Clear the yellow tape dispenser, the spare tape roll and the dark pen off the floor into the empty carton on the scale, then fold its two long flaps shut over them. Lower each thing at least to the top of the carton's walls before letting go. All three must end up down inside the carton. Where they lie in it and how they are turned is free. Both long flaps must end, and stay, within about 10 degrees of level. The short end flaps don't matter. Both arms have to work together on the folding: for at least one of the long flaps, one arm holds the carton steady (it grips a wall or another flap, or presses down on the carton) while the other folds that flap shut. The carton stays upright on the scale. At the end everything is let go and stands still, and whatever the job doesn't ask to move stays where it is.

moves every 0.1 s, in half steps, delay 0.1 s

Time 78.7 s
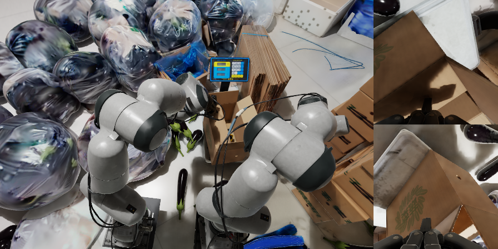C560 R605743372440577522437472427001e566621299 L550748413554583510535466587000e467628323

R463474524494496492500
R462476522494496492500
R459484519494496492500
R457488518493496490500
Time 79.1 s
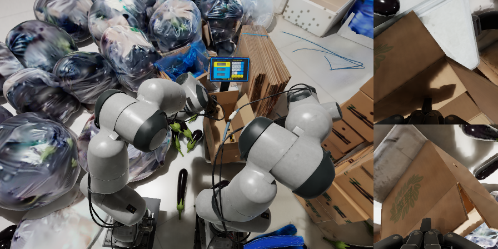C560 R597737377444581517439473426001e562619294 L550748413554583510535466587000e467628323

R452492515495496489500
R450494509495496489500
R450504499493496490500
R450512496492494489500
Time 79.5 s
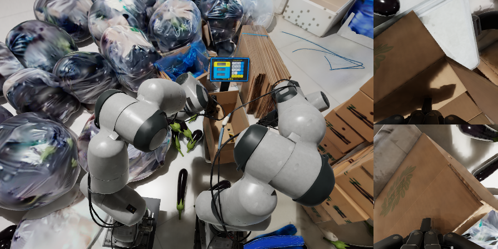C560 R588735379449585511440474425001e559617289 L550748413554583510535466587000e467628323

R454524494492494489500
R457528494493494490500
R477520495497498495500
R486520498498498494500
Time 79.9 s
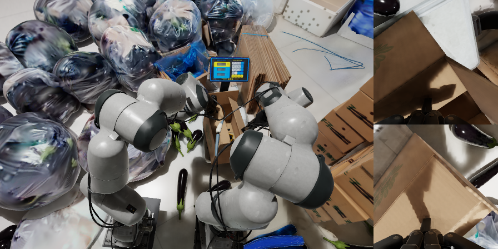C560 R579739378455589504442474423001e557617286 L550748413554583510535466587000e467628323

R489524498497498492500
R482530498495496493500
R488520501
R497516500498498497500
